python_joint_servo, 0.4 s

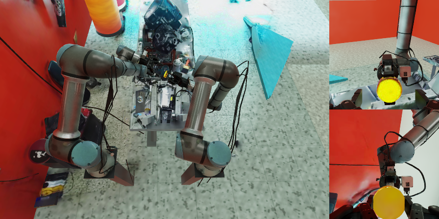R joints 74 -20 105 -174 21 0, 618 -75 230, 25 90 36, -10 -35 93, 54. L joints 71 -39 88 -149 -156 -98, 632 -34 257, -23 -89 -40, -96 27 -5, 87. Camera -189 -34 1203, 47 -2 -88, -1 -100 2
right.servo_j([1.296, -0.358, 1.832, -3.040, 0.367, -0.001])
right.gripper.move(0.054)
left.servo_j([1.236, -0.679, 1.530, -2.598, -2.726, -1.705])
left.gripper.move(0.087)

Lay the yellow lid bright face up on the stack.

right.gripper.move(0.013)
left.servo_j([1.234, -0.627, 1.513, -2.619, -2.769, -1.742])
